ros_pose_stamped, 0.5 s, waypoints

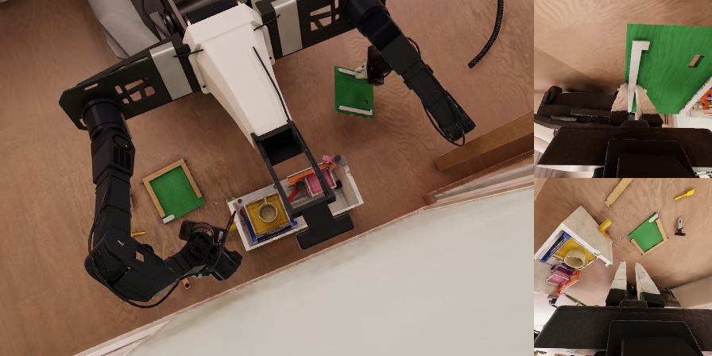R 217 -241 277, -24 0 -97, -60 -79 15, 13. L -27 350 142, -26 -49 -83, 91 -42 -3, 11. Camera 328 -115 1494, -13 6 -99, 42 91 0
right_pose: {position: {x: 0.2167, y: -0.2411, z: 0.2768}, orientation: {x: 0.939, y: -0.322, z: -0.115, w: 0.038}}
right_gripper: {position: 0.0134}
left_pose: {position: {x: -0.0273, y: 0.3503, z: 0.1417}, orientation: {x: 0.803, y: 0.521, z: -0.251, w: 0.142}}
left_gripper: {position: 0.0106}

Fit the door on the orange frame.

right_pose: {position: {x: 0.2116, y: -0.2330, z: 0.3031}, orientation: {x: 0.974, y: -0.195, z: -0.108, w: 0.027}}
right_gripper: {position: 0.0137}
left_pose: {position: {x: 0.0507, y: 0.3122, z: 0.1935}, orientation: {x: 0.844, y: 0.448, z: -0.261, w: 0.141}}
left_gripper: {position: 0.0000}
